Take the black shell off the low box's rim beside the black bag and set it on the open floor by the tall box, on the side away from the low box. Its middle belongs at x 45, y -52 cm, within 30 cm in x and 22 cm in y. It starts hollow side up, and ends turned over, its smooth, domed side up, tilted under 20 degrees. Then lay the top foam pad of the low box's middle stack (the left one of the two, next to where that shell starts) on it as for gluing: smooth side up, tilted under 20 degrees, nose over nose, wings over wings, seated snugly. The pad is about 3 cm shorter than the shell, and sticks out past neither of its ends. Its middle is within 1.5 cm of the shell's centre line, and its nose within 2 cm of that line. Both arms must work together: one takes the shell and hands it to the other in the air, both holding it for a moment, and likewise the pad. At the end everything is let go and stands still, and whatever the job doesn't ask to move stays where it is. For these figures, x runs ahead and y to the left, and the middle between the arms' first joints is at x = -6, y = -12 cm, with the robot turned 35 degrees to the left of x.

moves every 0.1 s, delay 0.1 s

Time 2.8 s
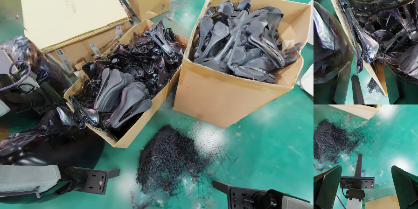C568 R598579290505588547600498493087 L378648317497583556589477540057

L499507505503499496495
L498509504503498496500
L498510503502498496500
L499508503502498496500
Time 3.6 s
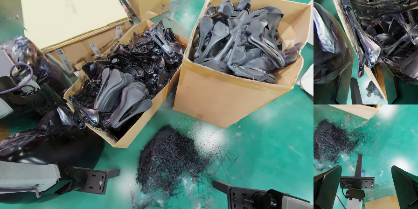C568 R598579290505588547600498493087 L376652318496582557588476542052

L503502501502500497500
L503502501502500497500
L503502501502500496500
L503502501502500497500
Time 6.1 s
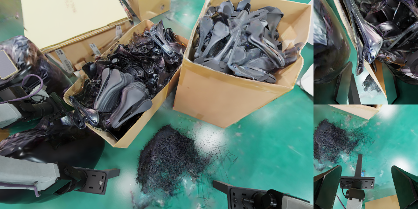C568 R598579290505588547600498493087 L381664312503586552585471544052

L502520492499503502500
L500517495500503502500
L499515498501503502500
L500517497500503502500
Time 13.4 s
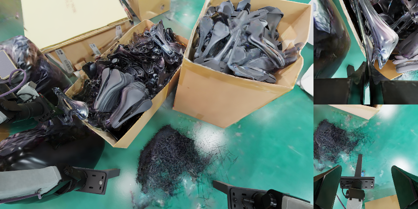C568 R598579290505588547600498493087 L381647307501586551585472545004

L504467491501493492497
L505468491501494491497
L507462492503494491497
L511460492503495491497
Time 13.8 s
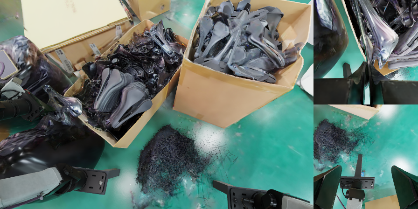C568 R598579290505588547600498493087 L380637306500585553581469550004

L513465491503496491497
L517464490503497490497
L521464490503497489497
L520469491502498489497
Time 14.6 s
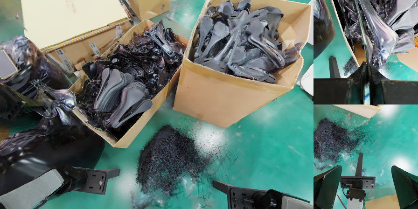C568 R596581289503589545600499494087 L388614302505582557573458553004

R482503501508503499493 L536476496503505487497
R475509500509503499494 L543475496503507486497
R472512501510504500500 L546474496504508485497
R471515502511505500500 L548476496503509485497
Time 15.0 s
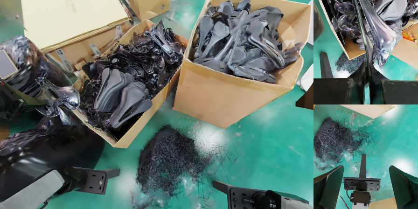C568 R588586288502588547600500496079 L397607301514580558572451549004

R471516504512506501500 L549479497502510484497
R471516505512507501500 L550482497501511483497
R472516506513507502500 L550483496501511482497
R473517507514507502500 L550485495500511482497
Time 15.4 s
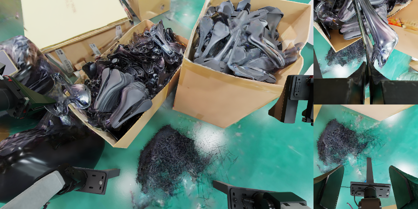C568 R577595286501586551600502496079 L411602300529577557571443542004

R474519506514507503500 L550485495499512482497
R474518507514507503500 L550486494497513481497
R474518508515508504500 L550487494496513481497
R473517509515507504500 L550488493494512480497
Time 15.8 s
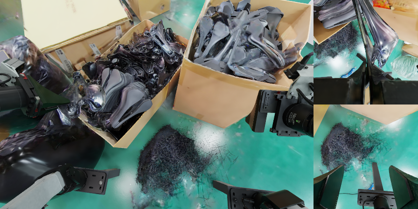C568 R566604284499582557600503496079 L425599298546573551567434534004

R473518508515507505500 L550490493491512480497
R472516509516507505500 L549493493488512480497
R472516509516507506500 L548496493485512481497
R471516510516507507500 L548498494483511481497
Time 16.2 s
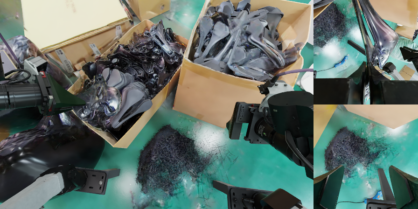C568 R557615282498578563600506497079 L440597295562569538562428529004

R471515510517507507500 L548498494481510482497
R470514510517507508500 L547499495479509484497
R469512509517507508500 L547500497478508485497
R468512510517507509500 L546502500477506487497
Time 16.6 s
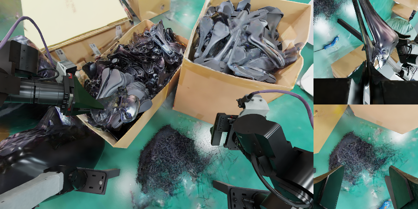C568 R547624281495572569600509498079 L455598292573567516558427537004

R466513510517507509500 L546503501476504489497
R466514509516507509500 L544505504475502492497
R465512508517507510500 L543507505473501494497
R464511508517507511500 L541511506473499497497
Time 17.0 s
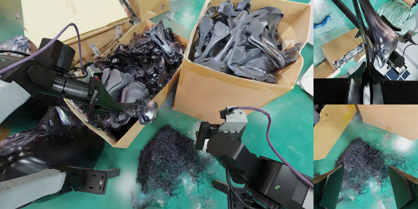C568 R536633279491564576599513500079 L468602290576565496558435549004

R464510507517506511500 L540514506472498499497
R464509506517506512500 L539517506472496501497
R464509505517506512500 L538519508472495503497
R465510504517507513500 L537523508472493505497
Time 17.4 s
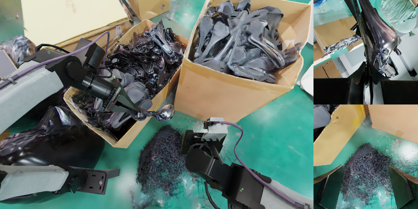C568 R525641278488555582598517503079 L480607291573565480560452564004

R465510503516507513500 L535526508473493507497
R468511502516507513500 L533529507474492508497
R472508501515506513500 L530529506476492509497
R480502503513506512500 L522524505481493507497
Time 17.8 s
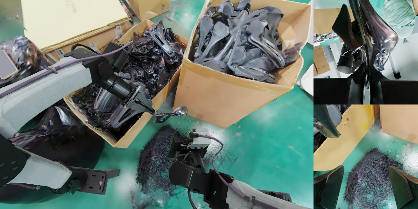C568 R514650276485546588597522505079 L490615293569566469559473576004

R485498503511506512500 L518522505483494507497
R489497503509506510500 L514521505486495507497
R492500501508505508500 L513521504487495506497
R494500501507505506500 L511521501487496506497
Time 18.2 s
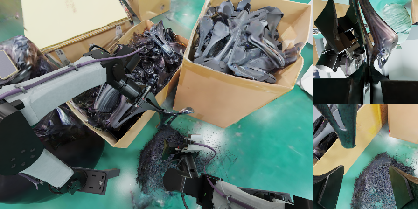C568 R509653276483538591596529505079 L496620294566566465557487581004

R495498502506504505500 L508518500489497505497
R496497502506504504500 L508516501490498504497
R496498501505504504500 L507516500491498503497
R495500500505504504500 L507516500490498503497
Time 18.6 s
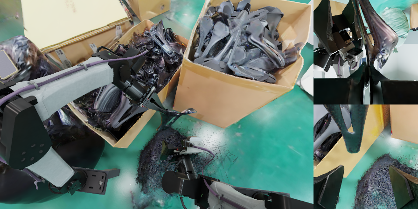C568 R507654275483535592595531505079 L499623295564567463555494583004

R495500500505504504500 L506518499490498504497
R494499500505504504500 L507518499490498504497
R494496502505503504500 L505515499492499503497
R495494502505503504500 L503512498493499502497
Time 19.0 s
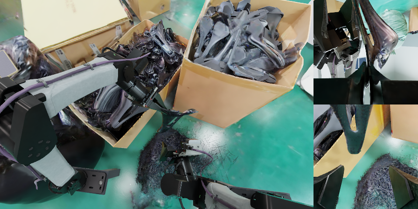C568 R506657274483534592595532505079 L500625295563567461554499584004

R496493503504503504500 L501511499494499501497
R498494503504503502500 L501510498494499501497
R499495502504503502500 L500511498494500501497
R499495502504503501500 L500511498494500501497
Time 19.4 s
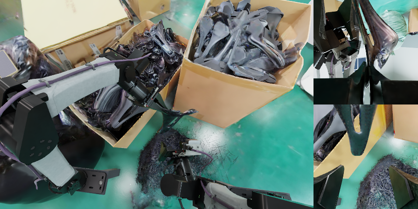C568 R505656274483533593594534505079 L501625295562568461553500585004

R499496502503503501500 L500510498494500501497
R500496502503503501500 L500510498494500501497
R500496502503503501500 L500510498494500501497
R500496502503503501500 L500511498494500501497
R500496502503503501500 L500511498494500501497
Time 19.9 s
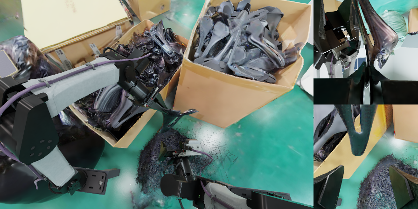C568 R505656274483532593594534505079 L501625295562568461553500585004

R500496502503503501500 L500509497495500500497
R499497502503502501500 L500506497495500500497
R499497501 L500506497496500500497
R499498501 L500505497496500500497
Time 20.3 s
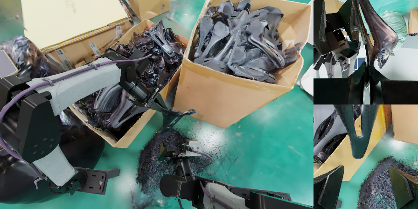C568 R505655275484531594594535504079 L501627295562568460553502585004

L500506497496500500497
L500506497496500500497
L500505497496500500497
L500505497496500500497
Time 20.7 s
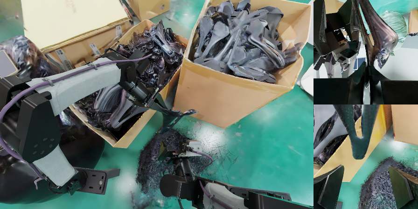C568 R505655275485530594593535504079 L501627295562568460553502585004

L500506497496500500497
L500506497496500500497
L500505497496500500497
L500505497496500500497
L500505497496500500497
L500506497496500500497
R498502505 L500506497496500500497
R495504509 L500505497496500500497
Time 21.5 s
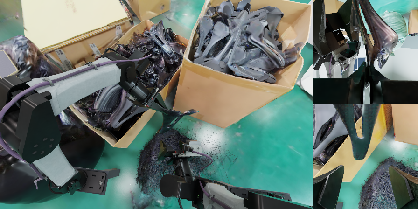C568 R505655275484529594593536504079 L501627296562568460553502585004

R491507516500500501490 L500505497496500500497
R489508522500500502490 L500505497496500500497
R489508526500500503488 L500505497496500500497
R488507523499498503493 L500505497496500500497
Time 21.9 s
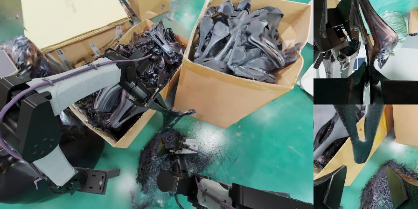C568 R503657279486528595594535503068 L501627295562568460553502585004

R487505518499496503500 L500505497496500500497
R489502512498495503500 L500502497497500499497
R491503510498496502500 L500500498
R492503510498496502500 L500499498
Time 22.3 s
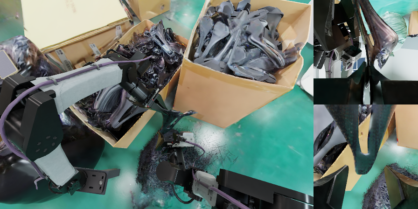C568 R501659284487527595593537503063 L501628295561568459553504585004

R492505510498496502500 L500499497
R494505510498496501500 L500499498
R495504507498496501500 L500499498
R494503508498496501500 L500499498
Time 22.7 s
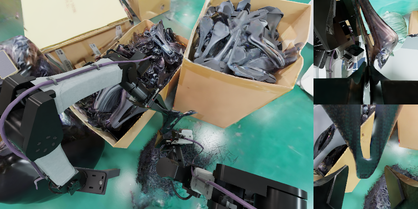C568 R500659287486527595593537503063 L501628295561567459553504585004

R494504509498497501500 L500499498
R495504509498497501500 L500499498
R496504506498497501500 L499500498
R497503503498496501500 L499500498
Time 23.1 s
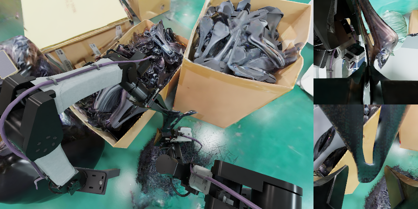C568 R499660289486526595593538503063 L501628295562567458553504585004

R497503502498496501500 L499501498
R497503502498497501500 L499501498
R498504502497497501500 L498502498
R498504502497497500500 L498502499
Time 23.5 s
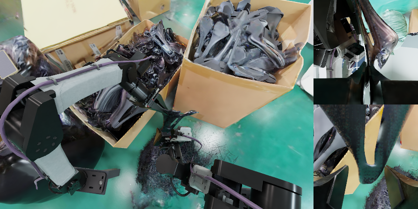C568 R499659289485526595592538504063 L501628295562566458553504585004

R498504502497497500500 L498502498
R499504502497497500500 L498502498
R499504502497497500500 L498502498
R499504502497497500500 L498502499
R499504502497497500500 L498502499
R499504502498497500500 L498502498
R499503501498498500500 L499502498
R499503500 L499502499
R499502499 L499502499
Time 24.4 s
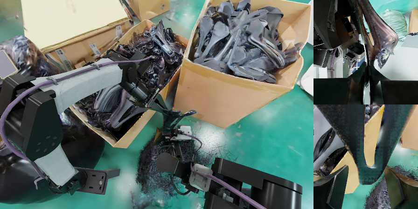C568 R499660290484527595592538504063 L501628295562566458553504585004

R499502499 L498502499
R499502500 L498502499
R500502499 L499502499
R499502499 L499502499
R500502500 L498502499
R500502499 L498502499
R500502499 L499502499
R500502500 L498502499
R500502500 L499502499
R500502499 L498502499
R500502500499499500460 L498502499
R500502500499499500460 L499502499
R499501500499499500460 L499502499
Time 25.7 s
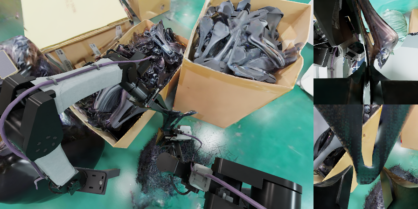C568 R499660290484528595593538504045 L501627295562566458553504585004

R498499500500499501460 L499502499
R498499500500499501460 L499502499
R498499500500499501460 L499502499
R498499500 L499502499
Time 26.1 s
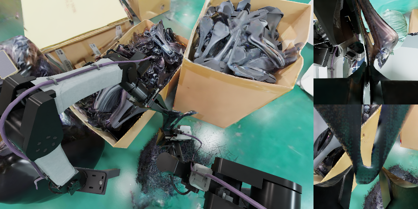C568 R499661290484528595593537504043 L501628295562566458553504585004

R498499500 L499502499
L499502499
L499502499
L499502499
R498499500 L499502499
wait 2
R499498500
R499498500
R499498500
R499498500
R499498500
R499498500
R499498500
R499498500
R499498500
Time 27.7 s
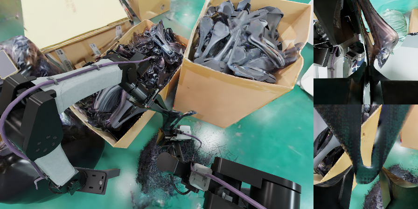C568 R499661290484529594593537505043 L501628295562566458553505585004

R499498500
R499498500
R499498500
R499498500
hold
R499498500
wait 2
L500500500500500501540
L500500500500500501540
L499500500500500501528
R504504499 L499500502
R504505499498500497490 L498500503
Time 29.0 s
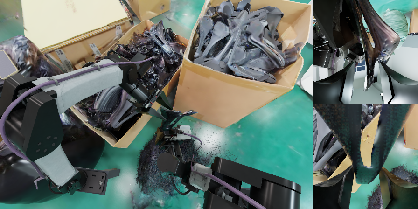C568 R497659290482526595591541506043 L501628294562566457553505584043

R504505499498500497490 L498500503
R504505499498500497490 L498500502
R510510499496500497490 L493496506
R515515499494500498490 L489492508501500501500
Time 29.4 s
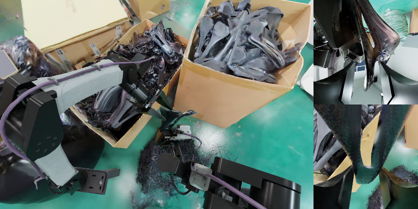C568 R497659290481527594591541507043 L501628294562566457553505584043

R523522499491500498490 L480490512505501501509
R528527499489500499490 L474487517508501501509
R532531497486500501490 L466486522514502501519
R533534495484500502490 L462485523519504501514
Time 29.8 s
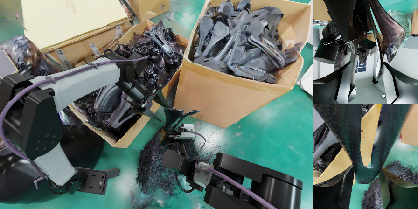C568 R503664290480534592592539505043 L497628295561567457554504584054

R536536494483501503490 L457484520525506501508
R535536493483501503490 L455484518529508501500
R535536490482501503490 L454486516531509502500
R535536487482502503490 L453491514531509503500
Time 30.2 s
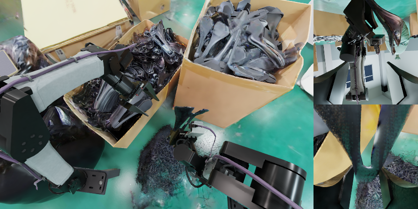C568 R514673289481547586592540499043 L485626301559575469558488581065

R536534486482502503490 L454494515531510504500
R536533485482503503490 L455493517532510505500
R537532485483503502490 L456490520534509505500
R537530484483504502490 L457488521534509505500
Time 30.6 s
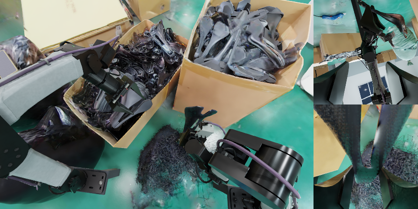C568 R525682286482560578591540490043 L473625303554582484565471570065

R537529482483504501490 L458487522534508505500
R537528482484504501490 L459487524535508505500
R537528481484504501490 L459487524535508506500
R537527479484504500490 L459486525535508507500
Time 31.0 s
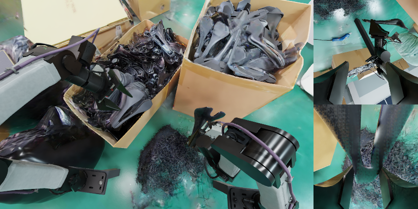C568 R537690283486571569590539479043 L461622305551586502571457556065

R538526477484504499490 L459486528536508507500
R538525476484503499490 L459486529536508508500
R538526475484503499490 L458488530535508508500
R539526473484502498490 L458488532536508509500
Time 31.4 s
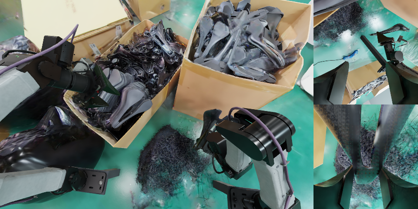C568 R548696280490580559588535468043 L450620309548585522576447538065

R537526472484502498490 L457491534536508509500
R536525470484502499490 L457493536536508509500
R535526470484502499490 L458495538536509509500
R534526470485501499490 L459496539535510508500
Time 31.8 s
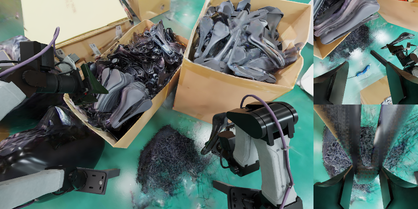C568 R561704275495587549586529457043 L438622314544581539582446520065

R532527471486501500490 L461498538535511508500
R530528472486501501490 L461499538534511507500
R529528472486501501490 L462503535532512507500
R527529472486501502490 L462506534531512507500
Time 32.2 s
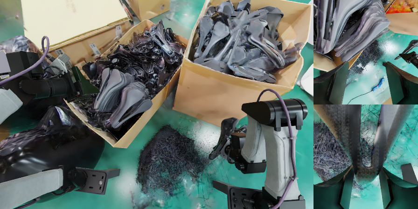C568 R573711270499592539583523449043 L426627320544573553585448502065

R526530467485500502490 L465510531528511506500
R524532461483500503490 L468511527526510506500
R522533458482500503490 L472506525524509506500
R520533458482501504490 L475502524522508506500
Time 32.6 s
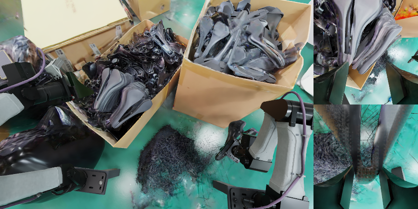C568 R585720269503594534580519442043 L417635323546564561586451487065

R518533459483501505490 L482496521518506505500
R516533458483501506490 L487492517514504504500
R514532458483501507490 L491490514511502503500
R512531458482501508490 L491491512510501502500
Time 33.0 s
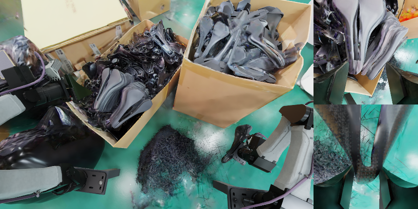C568 R597729265506596528576513436043 L414637326548560564586454478065

R511529459483501509490 L491492511508501502500
R509528458483502509490 L491492511508500502500
R508527456482502510490 L490492511507500502500
R506527455482502511490 L490492511507500502500
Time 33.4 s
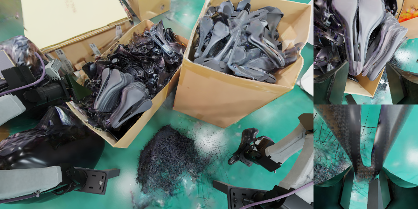C568 R610738262509597522573509432043 L414636326548559565586455476065

R506525455482502511490 L491492511507500502500
R506522454482503511490 L491492511507500502500
R503521453482503512490 L490492511507500502500
R501521453482503512490 L490492511507500502500
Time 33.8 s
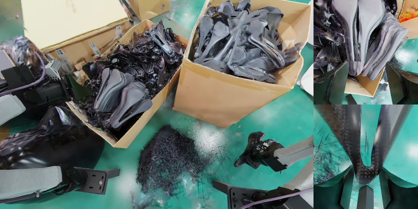C568 R622746259510598516569505428043 L414636326548559565586455476065

R495524455482502513490 L491492511507499502500
R486524458483501513490 L491492511507499502500
R476520461485500514490 L490492511507499502500
R471518465487500514490 L491492510506499501500
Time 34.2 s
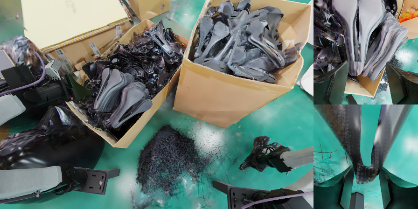C568 R631753254510599509567500425043 L414636326548558565586456476065

R471517468488501513490 L491492510506499501500
R471517471489501512490 L491492510506499501500
R472514473490502511490 L491492510506499501500
R470511474490502511490 L491492510506499501500
